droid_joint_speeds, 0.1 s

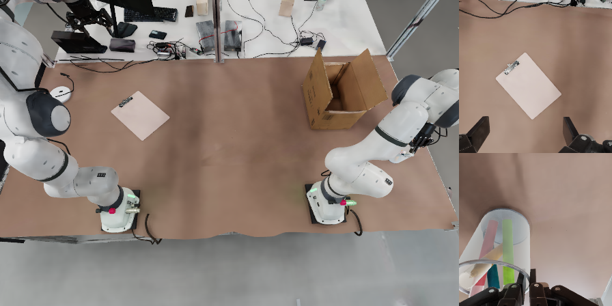R joints -38 32 -21 -107 -16 113 -40, 198 -1027 96, -57 9 -82, -16 -99 0, 9. L joints 2 1 -8 -83 0 89 -11, 572 483 541, 10 -2 -99, 9 -100 3, 88. Camera -285 -8 1211, 41 -3 -91, -4 -100 1

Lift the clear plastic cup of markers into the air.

[0.03, -0.14, -0.02, 0.01, -0.03, -0.14, -0.03, 1.00, 0.00, 0.00, 0.00, 0.00, 0.00, 0.00, 0.00, 0.00]
